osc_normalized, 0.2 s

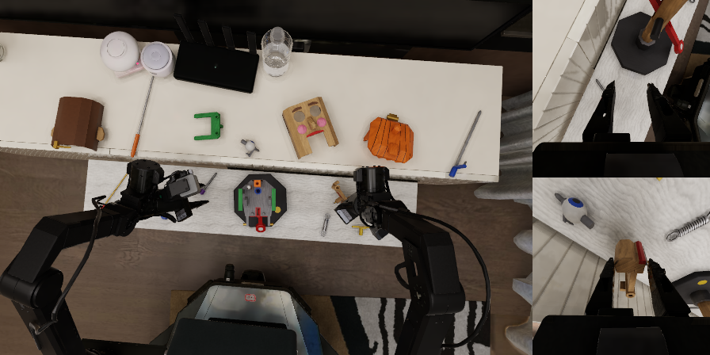R 374 -266 -44, 5 3 -100, -67 74 -2, 36. L 369 130 22, 18 -67 -72, -90 -40 15, 38. Camera 384 -34 870, 5 1 -100, 8 -100 -1

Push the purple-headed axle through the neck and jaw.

[-0.003, -0.002, -0.001, 0.005, -0.008, 0.000, 1.00, -0.002, 0.042, -0.159, 0.122, 0.040, 0.171, 0.27]
